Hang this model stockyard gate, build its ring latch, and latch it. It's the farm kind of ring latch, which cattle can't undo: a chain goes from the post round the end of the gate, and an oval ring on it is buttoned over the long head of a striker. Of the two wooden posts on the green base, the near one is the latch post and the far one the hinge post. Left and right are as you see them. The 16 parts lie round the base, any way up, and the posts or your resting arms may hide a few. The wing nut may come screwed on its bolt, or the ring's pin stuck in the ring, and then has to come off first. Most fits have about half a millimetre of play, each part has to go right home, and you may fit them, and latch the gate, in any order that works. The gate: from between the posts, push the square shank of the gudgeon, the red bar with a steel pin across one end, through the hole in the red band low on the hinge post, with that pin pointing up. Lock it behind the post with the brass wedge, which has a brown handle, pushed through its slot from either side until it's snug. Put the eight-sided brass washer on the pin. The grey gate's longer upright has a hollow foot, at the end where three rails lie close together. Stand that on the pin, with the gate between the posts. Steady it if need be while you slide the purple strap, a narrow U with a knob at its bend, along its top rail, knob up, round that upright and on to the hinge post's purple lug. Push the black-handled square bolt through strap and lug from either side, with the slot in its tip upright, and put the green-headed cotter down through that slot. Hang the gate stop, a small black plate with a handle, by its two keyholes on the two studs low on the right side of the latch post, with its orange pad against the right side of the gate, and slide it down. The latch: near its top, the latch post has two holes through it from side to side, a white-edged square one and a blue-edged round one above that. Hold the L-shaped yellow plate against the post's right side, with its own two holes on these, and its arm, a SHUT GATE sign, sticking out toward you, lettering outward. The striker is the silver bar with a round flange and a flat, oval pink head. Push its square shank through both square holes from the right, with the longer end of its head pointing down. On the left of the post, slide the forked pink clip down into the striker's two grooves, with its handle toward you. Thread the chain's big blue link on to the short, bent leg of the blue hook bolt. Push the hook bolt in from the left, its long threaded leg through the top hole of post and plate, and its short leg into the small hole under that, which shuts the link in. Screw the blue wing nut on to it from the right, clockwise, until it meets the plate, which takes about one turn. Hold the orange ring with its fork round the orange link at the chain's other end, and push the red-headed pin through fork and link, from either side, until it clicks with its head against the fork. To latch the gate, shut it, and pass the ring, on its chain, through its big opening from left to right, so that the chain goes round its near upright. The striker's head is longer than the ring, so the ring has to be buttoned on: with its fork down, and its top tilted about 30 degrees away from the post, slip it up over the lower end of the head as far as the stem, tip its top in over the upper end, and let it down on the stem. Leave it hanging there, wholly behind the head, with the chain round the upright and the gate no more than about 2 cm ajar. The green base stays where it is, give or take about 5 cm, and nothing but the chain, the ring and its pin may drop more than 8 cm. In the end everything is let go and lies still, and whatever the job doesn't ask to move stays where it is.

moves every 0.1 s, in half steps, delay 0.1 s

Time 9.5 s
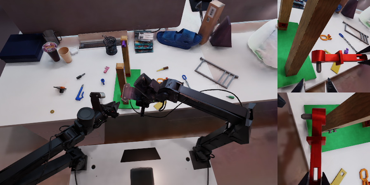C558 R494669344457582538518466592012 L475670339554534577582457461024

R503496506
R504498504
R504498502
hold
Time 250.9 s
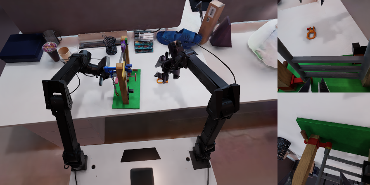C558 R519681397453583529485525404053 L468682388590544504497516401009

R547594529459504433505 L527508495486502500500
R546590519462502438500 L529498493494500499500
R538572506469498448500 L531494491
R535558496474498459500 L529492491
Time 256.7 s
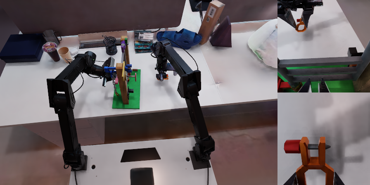C558 R532709404508600499492500400039 L471684386589545500496507400009

R549420453 L459512455487502505500
R563406438 L445536434481502506500
R563410420500496498490 L442554417477504508512
R558418410500494496490 L447558412477508508512
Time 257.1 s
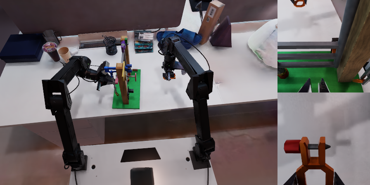C558 R541694395508600500492501400039 L463686377589545496496499400011

R544434394499488492490 L464548422481508504511
R533444383499482490490 L477538433484508502505
R511462375500470482490 L491524453490506503500
R498476371501460476490 L498518466492506503500
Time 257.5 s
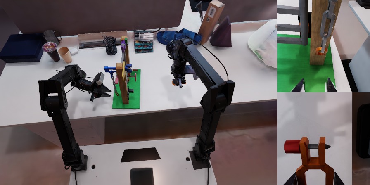C558 R549681374513599501501501400039 L457694363588545488493487401024

R481492379505446468490 L500510480496504504500
R473500391510438463490 L499508488
R467502414518434462490 L499506494
R465502430524434464490 L499506494
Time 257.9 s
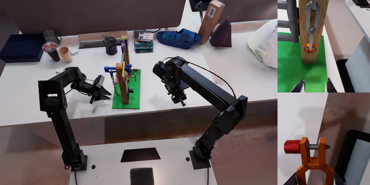C558 R544678350530594514539501408039 L457695361588545486492486401024

R460502445529436469490 L499506494
R452500457533434473490 L498504496
R438496463535434478490 L498502496
R425494466536432482490
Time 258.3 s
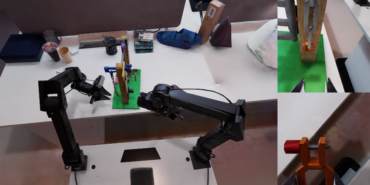C558 R535678339534583545576504435039 L457695360587546485491485401024

R405498468536434484490
R387502470536434484490
R371512484530446485490
R363516497524456486490
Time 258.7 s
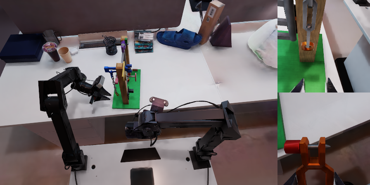C558 R514678332516568571597504475039 L457695360587546485491485402024

R369532522518470486490
R375542539514478485490
R389554561510486485490
R400558574508490485490
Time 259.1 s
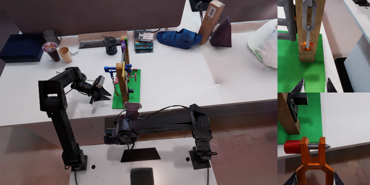C558 R489686336508561579600496493039 L457695360587546485491485402024

R415560579506494485490
R427562581505496487490
R448552571505496488490
R462542558505496490490
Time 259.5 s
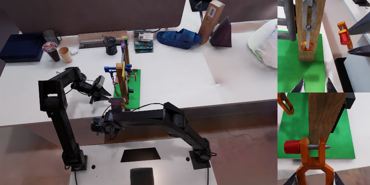C558 R474699350511560579599487496039 L457695360587546485491485402024

R473528543505498492490
R480520534507498495490
R492510521506500497490
R495500512
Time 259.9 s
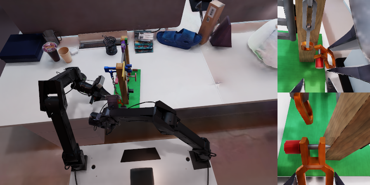C558 R470705357513559580598482497039 L457695360587546485491485402024

R497496506
R500496504
R502498504
R502498504
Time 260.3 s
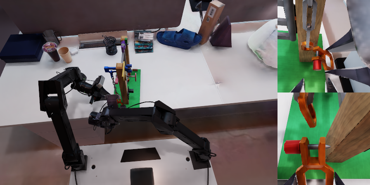C558 R470705358513559580598483497039 L457695360587546485491485402024

hold
hold
hold
hold
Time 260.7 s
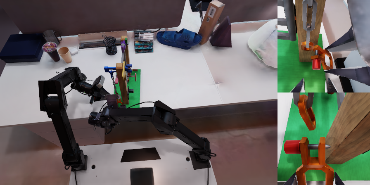C558 R470705358513557581598482496039 L457695360587546485491485402024

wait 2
L514508500500500498500
L528514499502500496500
L534514500
L530508501
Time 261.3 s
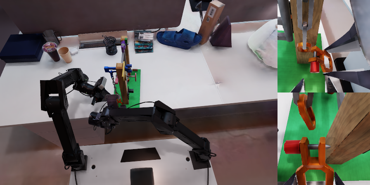C558 R470705358513557581598482496039 L460698359587546484490485402024

L524502503
L520500502
L514498503
L510494503
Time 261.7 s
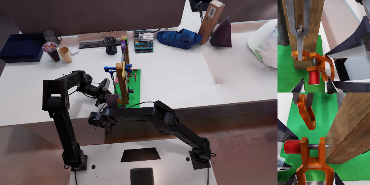C558 R470705358513557581598482496039 L463700358587546484490485402024

L506492505502498496476
L506492503502500496476
L504492502502498496490
L504492502500498496490
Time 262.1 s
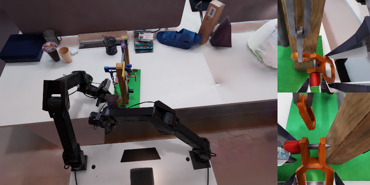C558 R470705358513557581598482496039 L464700359587546484490485402011

L504492502500500496490
L504494502
L504494502
R498504498 L504496500
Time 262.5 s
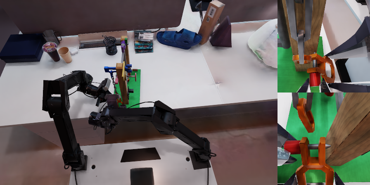C558 R470704359514556582598482496039 L464700359587546485490486402011

R498504498 L504496500
R498504498 L502496500
R498504498 L502496500
R498504498
R498504498
R498504498
R498502498
R498502498
R498502498
R498502498
R500502498 L498498502
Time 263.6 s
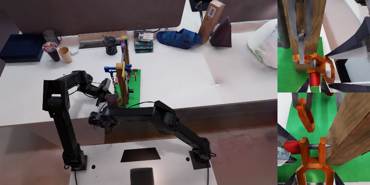C558 R470704358514556581598482496039 L464700359588546484490486402011

R502502498 L492500501
L488500501
R504500498 L486500502
R504500500 L484500502
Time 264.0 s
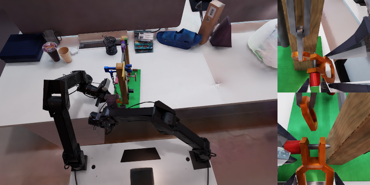C558 R469705358513557581598483497039 L463700358588545483489485402011

R504502500 L481502504
R506502501 L473504505
R508502501 L465508506
R510504501 L459512506504498504490
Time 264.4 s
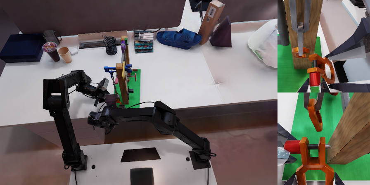C558 R467704358510558581599486497039 L462699358589542483488484402011

R516504502499502492490 L457514505505498507490
R510504499 L472512503505500507490
R504506496 L484510500503502508490
R496500500 L488512499501502508490
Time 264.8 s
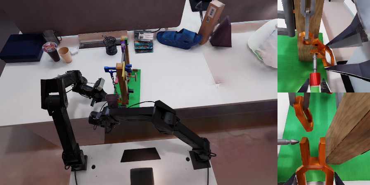C558 R471706358514559579598481496039 L458699360590541486491486401011

R491482507510498505490 L487520493501506512490
R491480507510500505490 L487520491501506512490
R493482507508500503490 L487520491501506512490
R497486506 L489520491499506512490
